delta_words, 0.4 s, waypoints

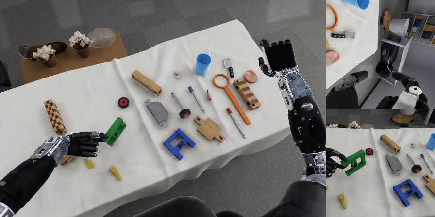R 332 534 484, -5 47 88, -25 -86 44, 42, tips 28 8 145, 17 72 142, 2 26 75, -14 30 76, -32 34 79. L -177 659 224, 99 -10 12, 9 99 7, 15, tips -16 28 139, -5 68 135, 6 33 70, 22 35 69, 39 39 69. Camera 764, 1 89 45, 100 -1 0

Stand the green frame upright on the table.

R tipaway 0 close 2t500499500i500500500 L right 3 down 20 near 13 tipnear 5 ccw 3 tipright 1 close 15t500500500
